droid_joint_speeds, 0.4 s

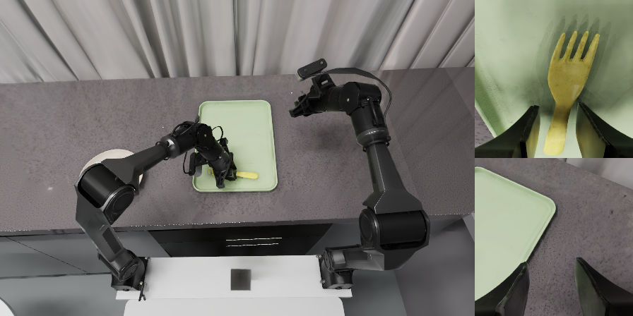R joints 6 79 -84 18 57 -30, 376 -204 221, 65 29 -71, 48 -87 8, 36. L joints -37 100 -75 -22 55 -115, 264 -2 23, 0 -38 -92, 100 -4 2, 29. Camera -176 -26 798, 54 1 -84, 0 -100 -1

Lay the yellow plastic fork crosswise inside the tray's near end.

[0.00, 0.00, 0.00, 0.00, 0.00, 0.00, 0.63, 0.00, -0.06, -0.11, 0.07, 0.19, -0.09, 0.68]
